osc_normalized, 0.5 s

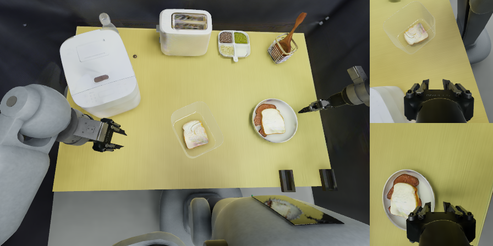R 407 -369 63, -1 33 -94, 22 -92 -33, 31. L 258 356 207, 1 -30 -95, -97 23 -8, 35. Camera 147 197 846, 26 -6 -96, -2 -100 6

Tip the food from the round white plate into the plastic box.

[-0.007, 0.018, -0.018, 0.014, 0.071, -0.008, 0.40, -0.029, 0.100, 0.006, -0.005, -0.006, 0.068, 0.29]
